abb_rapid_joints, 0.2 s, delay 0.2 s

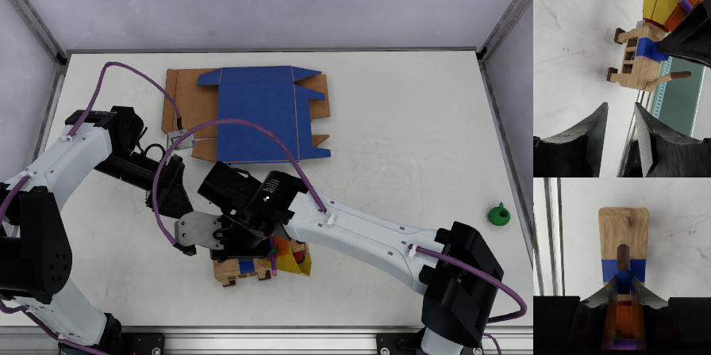R joints 59 106 88 -55 -19 -36, 165 49 121, -14 41 -90, 98 16 -8, 12. L joints -5 104 74 -74 59 51, 245 152 133, -21 -84 -50, -63 -27 72, 28. Camera -25 -3 869, 42 1 -91, 0 -100 -1
T_ROB_R: MoveAbsJ [59.4,106.3,88.4,-54.7,-19.1,-35.5], vmax, fine, tool0;
T_ROB_R: g_MoveTo 11.9;
T_ROB_L: MoveAbsJ [-5.3,104.4,73.6,-73.9,58.9,50.8], vmax, fine, tool0;
T_ROB_L: g_MoveTo 27.8;

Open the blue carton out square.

T_ROB_R: MoveAbsJ [62.4,99.1,81.7,-45.8,-5.9,-11.0], vmax, fine, tool0;
T_ROB_R: g_MoveTo 0.0;
T_ROB_L: MoveAbsJ [-2.6,96.6,68.0,-62.0,55.1,62.9], vmax, fine, tool0;
T_ROB_L: g_MoveTo 28.0;
